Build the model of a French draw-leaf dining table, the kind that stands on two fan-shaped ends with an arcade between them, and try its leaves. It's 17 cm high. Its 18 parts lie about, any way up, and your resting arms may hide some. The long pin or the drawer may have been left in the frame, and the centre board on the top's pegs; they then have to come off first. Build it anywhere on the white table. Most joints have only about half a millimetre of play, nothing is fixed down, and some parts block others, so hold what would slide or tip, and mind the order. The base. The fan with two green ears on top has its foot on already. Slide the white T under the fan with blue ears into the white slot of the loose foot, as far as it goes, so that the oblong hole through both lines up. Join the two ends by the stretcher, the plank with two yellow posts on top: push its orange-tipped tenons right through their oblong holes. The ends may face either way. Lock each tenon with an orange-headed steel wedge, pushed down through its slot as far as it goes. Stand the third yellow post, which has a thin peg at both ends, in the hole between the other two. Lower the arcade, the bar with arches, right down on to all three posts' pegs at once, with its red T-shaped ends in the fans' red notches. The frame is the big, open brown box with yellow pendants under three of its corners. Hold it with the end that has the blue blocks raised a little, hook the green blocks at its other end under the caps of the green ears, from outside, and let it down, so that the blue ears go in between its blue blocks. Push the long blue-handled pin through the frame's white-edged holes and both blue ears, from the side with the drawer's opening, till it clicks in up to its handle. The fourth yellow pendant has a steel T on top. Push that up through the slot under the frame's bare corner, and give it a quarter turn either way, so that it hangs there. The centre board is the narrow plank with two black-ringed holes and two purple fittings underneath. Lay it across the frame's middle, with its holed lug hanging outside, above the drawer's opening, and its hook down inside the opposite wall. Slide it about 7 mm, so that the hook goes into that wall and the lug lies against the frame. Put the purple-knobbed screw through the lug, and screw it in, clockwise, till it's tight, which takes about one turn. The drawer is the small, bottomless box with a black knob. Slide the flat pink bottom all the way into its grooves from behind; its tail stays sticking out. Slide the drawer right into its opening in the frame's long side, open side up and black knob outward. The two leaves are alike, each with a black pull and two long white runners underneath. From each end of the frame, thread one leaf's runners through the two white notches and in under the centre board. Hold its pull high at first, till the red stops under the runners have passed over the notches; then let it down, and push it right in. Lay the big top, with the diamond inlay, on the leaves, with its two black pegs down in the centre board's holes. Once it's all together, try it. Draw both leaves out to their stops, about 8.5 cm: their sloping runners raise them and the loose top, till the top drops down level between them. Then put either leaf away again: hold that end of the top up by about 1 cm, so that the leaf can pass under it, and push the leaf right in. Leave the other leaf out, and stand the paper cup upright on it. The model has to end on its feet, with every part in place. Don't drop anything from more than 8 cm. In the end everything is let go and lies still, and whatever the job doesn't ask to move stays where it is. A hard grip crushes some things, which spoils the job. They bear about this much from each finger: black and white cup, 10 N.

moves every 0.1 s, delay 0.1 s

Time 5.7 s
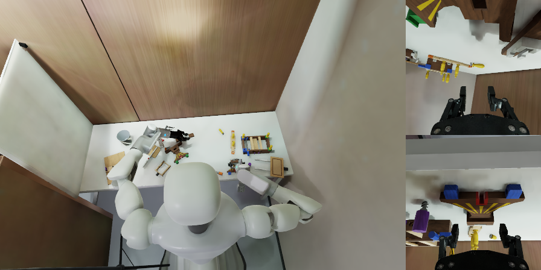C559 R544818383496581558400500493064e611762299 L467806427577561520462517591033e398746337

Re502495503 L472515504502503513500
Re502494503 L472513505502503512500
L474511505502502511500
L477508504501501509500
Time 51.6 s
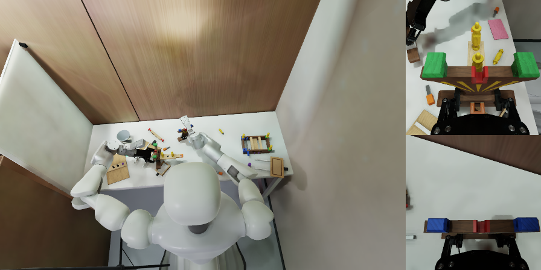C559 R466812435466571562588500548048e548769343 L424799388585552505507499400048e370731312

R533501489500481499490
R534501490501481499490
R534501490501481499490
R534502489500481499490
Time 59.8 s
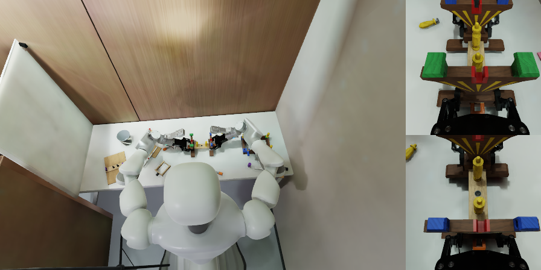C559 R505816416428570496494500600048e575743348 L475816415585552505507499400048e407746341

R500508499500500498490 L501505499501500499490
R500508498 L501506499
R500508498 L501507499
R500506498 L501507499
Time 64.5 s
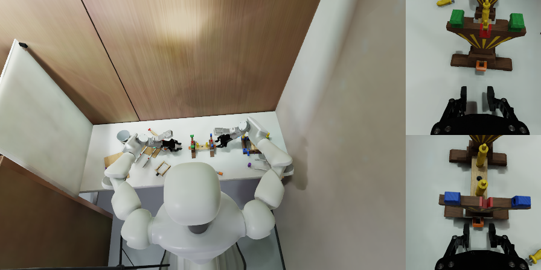C559 R515814416437577501488489599030e582735345 L455817414582555515518500402031e393741335

R512500500509495493500 L462504500499491504500
R509499500506496495500 L476502499499494502500
R508499501506497496500 L477502499500494502500
R509499501509496495500 L470503498499492503500
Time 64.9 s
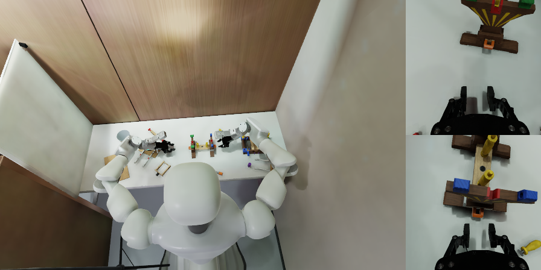C559 R519814416442581506481479596030e586732344 L443818414578558523529500404031e385738330

R510498501510495495500 L462504499499491503500e480499482
R507498500506496497500 L476502500500494502500e486502487
R506498501507495496500 L477503500499493501500
R507498502510494495500 L471504498499492502500
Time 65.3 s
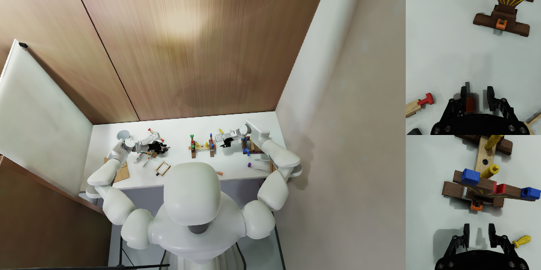C559 R521813417446583513473469591030e589729342 L430819413572562531539500408031e379737324

R507497502510494496500 L467504499499492503500
R507498502512493495500 L483501499500496501500
R506498503514491494500 L497500500
R504498501515489495500
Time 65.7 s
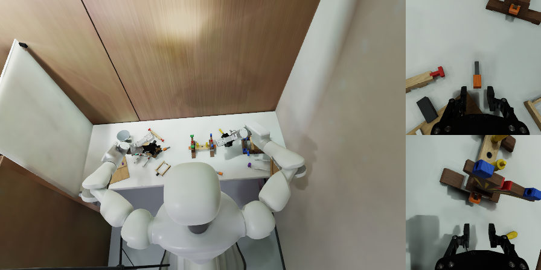C559 R524812418450584522462456581030e592727339 L421820413568564536546500411031e376736321

R503498502515489496500
R502497500515489496500
R500496500515489496500
R498494498515488496500
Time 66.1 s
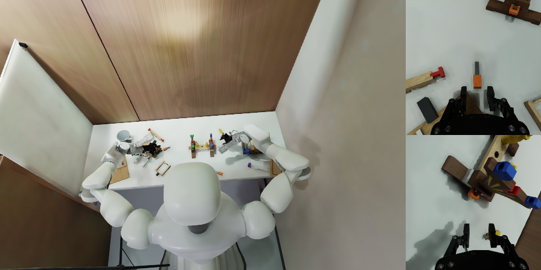C559 R524811419450581532449443564030e595725336 L421820413568564536546501411031e376736321

R497493497514488496500
R496491496514488497500e510504489
R495490495514487497500e511504489
R493490492513487497500
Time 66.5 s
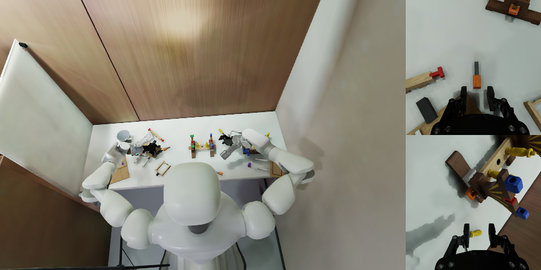C559 R522807418446574540435433536030e599725333 L421821413568564536546501411031e376736321

R492489491513487497500
R493487489514486497500
R494488488513486497500
R493489486512486497500
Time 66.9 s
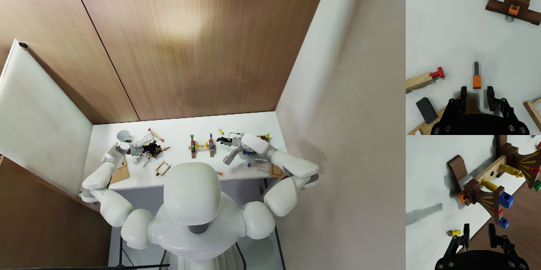C559 R518802414440568543428431508030e603725329 L421820413568564536546501411031e376736321

R493489485512486496500
R494489483512486496500
R494489482512486496500
R495491480512486495500
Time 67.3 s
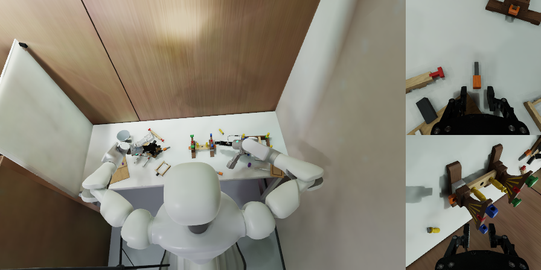C559 R516798408435564542426435483030e606724325 L421820413568564536546501411031e376736321

R495491478511485494500
R496493477510485494500
R497493478510485494500
R499498476510485493500e508506486
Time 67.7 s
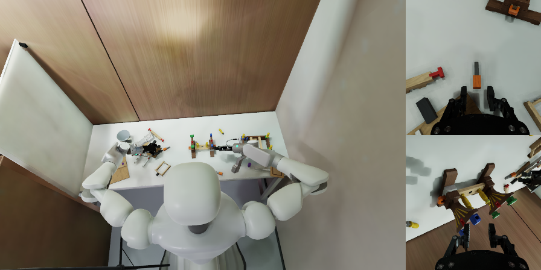C559 R513795398430562536429447453030e609724319 L421820413568564536546501411031e376736321

R500501476510485493500e508507486
R501507475509485492500
R503510475509486491500
R505515475508486491500
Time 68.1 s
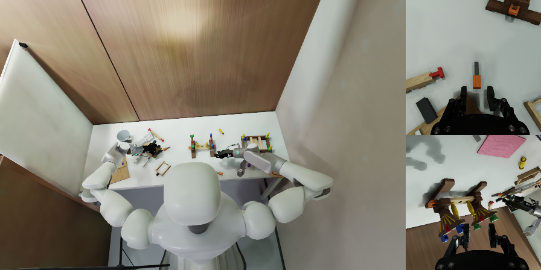C559 R514796387430565529437464431030e612725315 L421820413568564536546501411031e376736321

R507519475507486490500
R509523476507486489500
R510524477507486489500e504509490
R507515486504492494500e504509492
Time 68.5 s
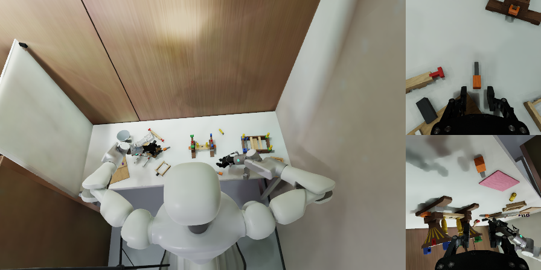C559 R517804377435573523450482416030e613726312 L421820413568564536546501411031e376736321

R506514489503495495500
R508516489504493493500
R508518487503493494500
R507513491502495496500
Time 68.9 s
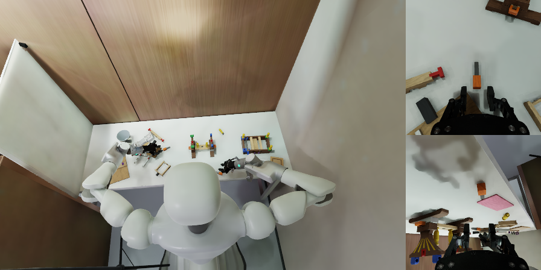C559 R520811373440577521458491410030e614728310 L421820413568564536546501411031e376736321

R506511493502497496500
R505509495502497496500
R505509495501497497500
R504508495501498497500e502507496
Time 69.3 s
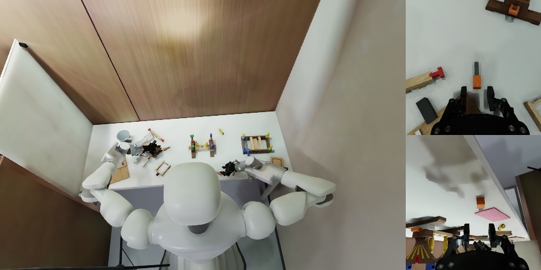C559 R522815370443580520463496407030e615729309 L421820413568564536546501411031e376736321

R504507496501498497500e502508496
R503506496501498498500
R504506497502498498500
R503505497
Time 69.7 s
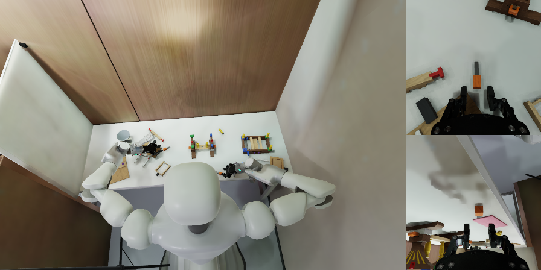C559 R524817368445581519466499406030e615731308 L421820413568564536546501411031e376736321

R502503498
hold
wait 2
R494511503 L508507503
R488520505499500499500 L516515507499500501500
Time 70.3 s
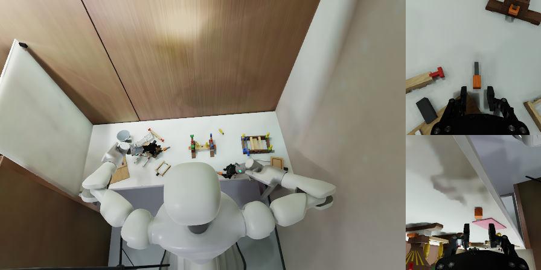C559 R524819368446582520466500406030e615731309 L422821413568564536546501411031e376737321

R488521503 L518516506
R490516503 L513513506
R494510502 L506508504
R497505501 L503504502
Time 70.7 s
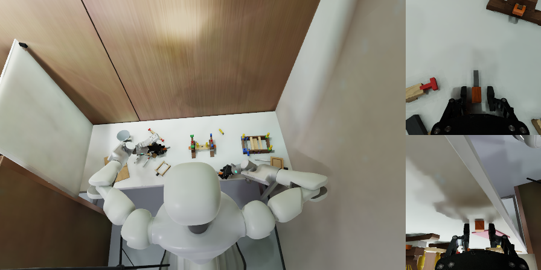C559 R520826370446582519466500406030e611732316 L428826415568564535546500411031e380740325

R499502501500500500470 L501501502500500500469
R499501501501500500470 L500500501500500500469
R499500501501500500483 L500500500500500500481
R499500500500500500487 L500500500500500500487
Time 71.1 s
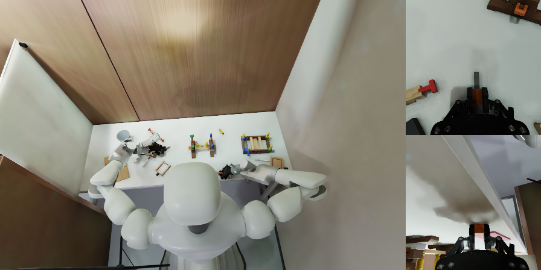C559 R519827370446582519466500406014e611732317 L428827416568564535546500411014e381740325

R500500500500500500487 L500500500500500500487
R500500500500500500487 L500500500500500500487
R500497500 L500497500
R500494500 L500494500
R500477501 L499477501
R499462502 L498463501
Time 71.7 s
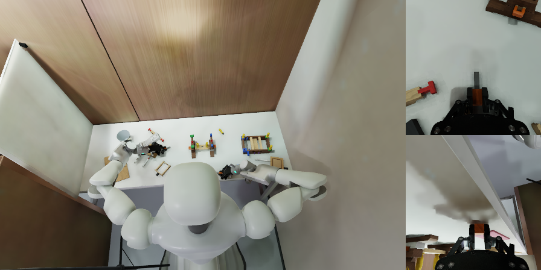C559 R519825369447583518467500406014e611732317 L429825415568564535546499411014e380739325

R498472504 L499472502
R499490503 L500490501
hold
hold
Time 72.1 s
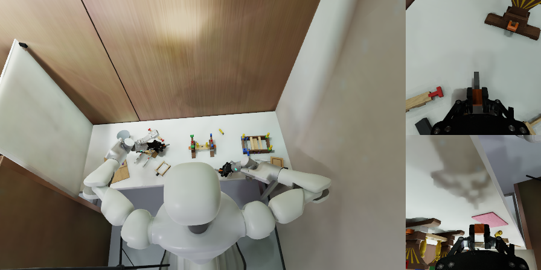C559 R519817370446582519467500406014e612730314 L429817416568564535546500411014e378734323

hold
R500498505494506501490 L501494501504501508490
R500497510488512502490 L504488501508503515490
R499496514488514502490 L509481500510504516490
R499498513487514502490 L509482500510504516490
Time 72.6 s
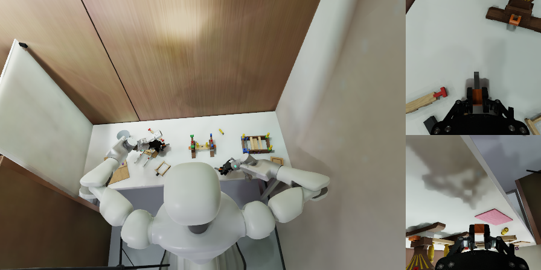C559 R519816372447583516456489411014e611729317 L429815416559571538543513411014e377729322

R499498513487513503490 L509483499510505515490
R500498514487513503490 L509484500511505515490
R500498513487514502490 L507486500511505515490
R500498513487514502490 L508486499511505514490
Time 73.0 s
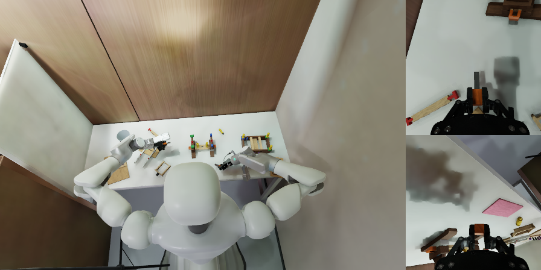C559 R519815376447584510442472424013e609729321 L431809416545577545534532412014e376722320

R499498513487513502490 L509488499512506514490e498495496
R500498513487514502490 L510489499512507514490e498498497
R499497513487514502490 L510491499512506513490
R500498513486513502490 L509492499512507513490
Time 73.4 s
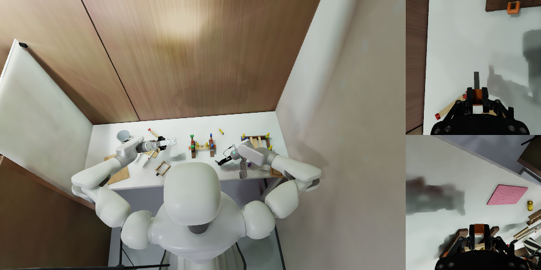C559 R518814382446584503428455447013e605729327 L434804417530577556515555418014e375718319

R500498513487513502490 L510494499512508513490
R500499513487514502490 L509495499512508513490
R500499511486514502490 L509496498512509512490e500504501
R500499512486514502490 L509497499512509512490e499507501
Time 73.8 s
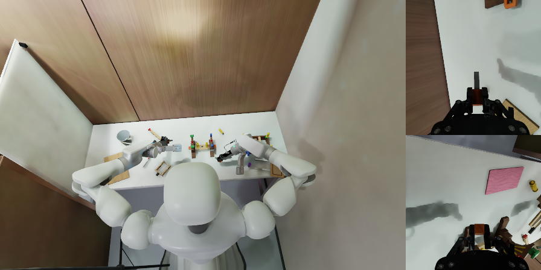C559 R518813386443582497421445473013e601728331 L437801417521571567493570428014e376716319

R501498513487513502490 L508500498512508511490
R501498513487513502490 L510500498512510511490
R501498513487514502490 L510501497511511511490
R501498513487514501490 L508499498512510511490e499508501
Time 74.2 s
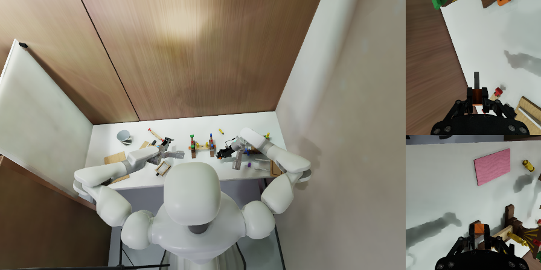C559 R517812391439579492421439502013e596727336 L440800417519562576471578444014e377718320

R501498513487513501490 L508499499512511510490e497511499
R500498513487513502490 L508502497510511509490
R501498512487514502490 L507501498511511510490
R501498512487513501490 L508500498511512510490e498509499
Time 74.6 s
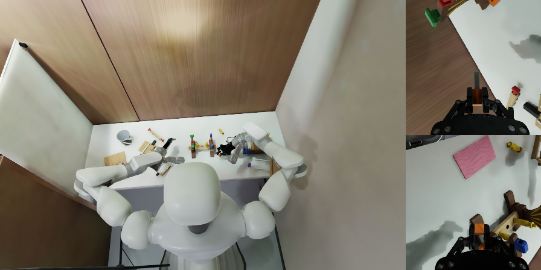C559 R517810396435575489426440530013e591726340 L443799417523551583451580465014e376720320

R501499508492507500490 L505500498506507506490e494512496
R500500507494506501490e498510502 L502503498504505504490
R500499507492509501490e500513501 L506500499507508505490
R500499508491509502490 L504501499506508506490
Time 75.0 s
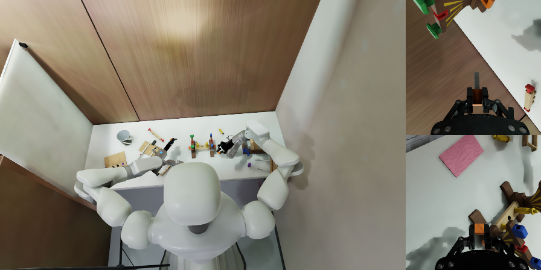C559 R517810399433573488431445547013e588727342 L445798417529544585439577481014e375723320

R499498507492508502490 L504501499506508506490e495511495
R499500507492508501490 L505499501506508505490e493514494
R500501506491508501490 L502502500505507505490
R500501505494506501490 L502501500504505504490
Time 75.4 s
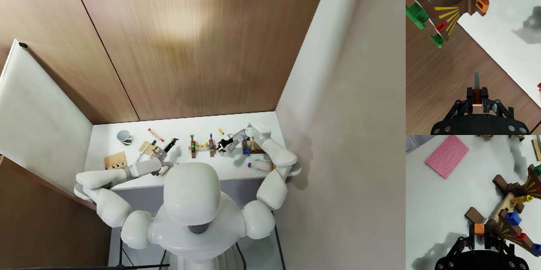C559 R516809402430570487439451562014e586729343 L447798417535539585431572496014e374725318

R500502502498502500490 Le497506497
Le497506497
Re502505499 L499501500
Re502505498
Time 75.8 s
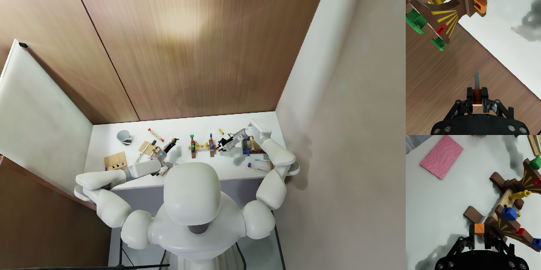C559 R516809403429570487442453566014e585730344 L448798417537538585429571500014e374727318

hold
hold
hold
hold
hold
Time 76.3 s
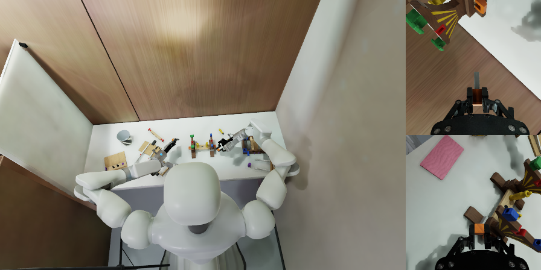C559 R516809403429569487442453566014e585731344 L448798417537538585429571500014e374727318

R501499504494506501490 L502500500504506504490
R500498509488512502490 L506499500508513508490
R498497512486514503490 L506498500509514509490
R498497511486513503490 L507497500509514509490e496507496
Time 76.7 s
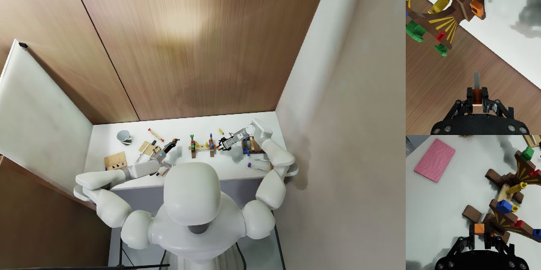C559 R517808406427567488451460577014e584732344 L449798416544535583425565513014e373726318

R498498511487513503490 L508497500509515509490e495510495
R498498512487514503490 L504499501508514508490
R498497511487513502490 L506498500508515509490
R498497511487513502490 L507498500507516509490
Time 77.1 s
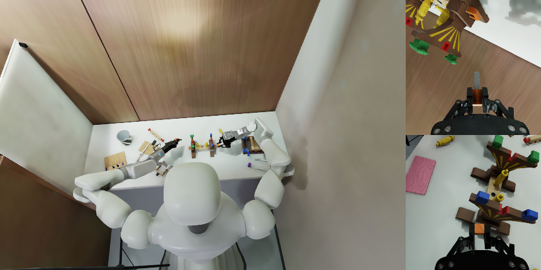C559 R516807411423563490469477592014e582735346 L453797416558532575423551537014e373728317

R497496512486513503490 L508497501507516509490e501503501
R498497512486513503490 L507497501507515510490e501504501
R495500509490511503490 L506498500506515509490
R493502506493508502490 L507499500506516509490
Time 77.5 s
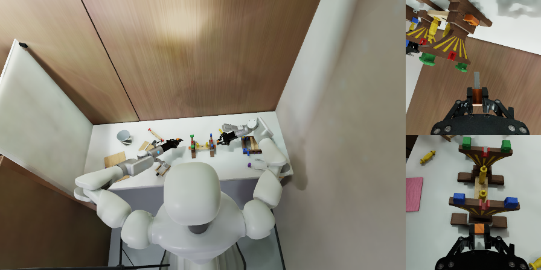C559 R516806415419559493488495599013e579738347 L456797416569535563428536559014e374728318

R489505503496504501490 L507499501505516510490
R485507501 L507501501505516510490
R489505500 L508501501505516510490e510500511
R495502499 L508503500504516511490e511502511
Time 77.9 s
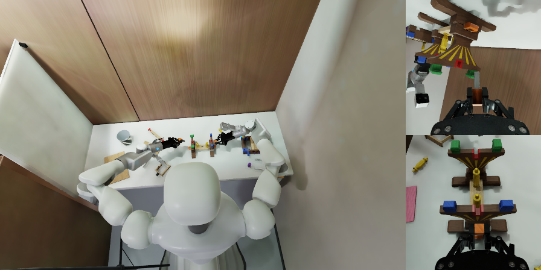C559 R512808416419558495494500600014e577739348 L458797415577542548440521577014e378726323

L508504500503516511490
L509506500503516511490
L508506501503516511490
L508507500502515512490
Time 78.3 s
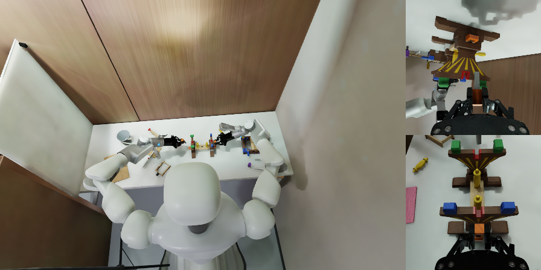C559 R511809416419558495494500600014e577740348 L461800415579553531458510590014e384725329

L507508501502515513490
L508508500502516513490e523501515
L508509500501515513490e524503515
L509510500500514512490
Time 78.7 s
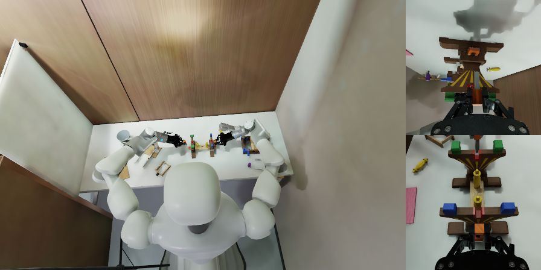C559 R511809416419558495494500600014e577740348 L464804414572568515478502598014e393724335

L509510500501511509490
L508509500501507506490
Re497496502 L506508498500505505490
Re497495502 L506507499500503502490
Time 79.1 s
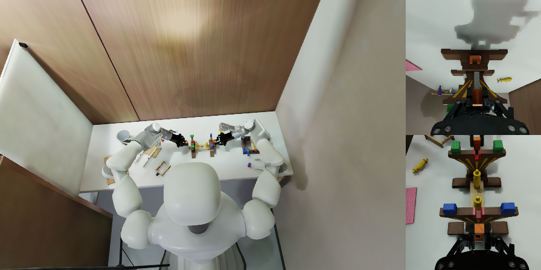C559 R511809416418557495494500600014e577739348 L467807415565576506491500600014e401725340

L505507499e503508502
L505507499
L506505499
L505505499
